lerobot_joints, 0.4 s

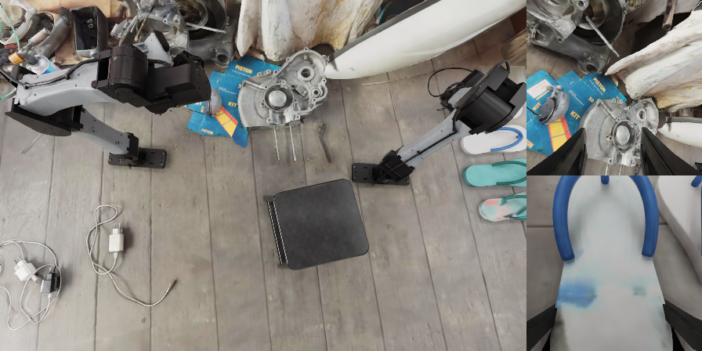R joints -39 109 44 18 32 29, 264 -763 13, 12 -77 -62, -99 -15 0, 75. L joints -84 86 102 -87 -50 -114, 161 170 334, 79 -12 -61, 34 -74 59, 46. Camera -204 -29 890, 19 1 -98, 7 -100 0
{"right_j1.pos": -38.9, "right_j2.pos": 109.2, "right_j3.pos": 43.8, "right_j4.pos": 18.3, "right_j5.pos": 31.9, "right_j6.pos": 29.1, "right_grip.pos": 76, "left_j1.pos": -83.6, "left_j2.pos": 86.4, "left_j3.pos": 101.7, "left_j4.pos": -86.6, "left_j5.pos": -50.4, "left_j6.pos": -113.7, "left_grip.pos": 47}

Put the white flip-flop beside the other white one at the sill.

{"right_j1.pos": -38.7, "right_j2.pos": 109.5, "right_j3.pos": 43.8, "right_j4.pos": 18.6, "right_j5.pos": 32.3, "right_j6.pos": 29.3, "right_grip.pos": 100, "left_j1.pos": -83.6, "left_j2.pos": 86.4, "left_j3.pos": 101.7, "left_j4.pos": -86.6, "left_j5.pos": -50.4, "left_j6.pos": -113.7, "left_grip.pos": 47}
